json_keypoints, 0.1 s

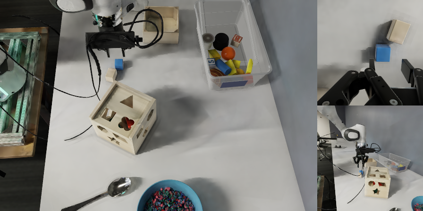R 430 -18 79, 0 0 -100, -100 1 0, 47. Camera 530 -640 884, 3 46 -89, 100 -7 0
{"arm": {"points": [429.7, -17.7, 198.9, 463.4, -18.0, 79.0, 396.4, -17.5, 78.9]}}

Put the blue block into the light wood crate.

{"arm": {"points": [432.7, -20.0, 173.3, 466.4, -20.5, 53.4, 399.2, -20.2, 53.3]}}
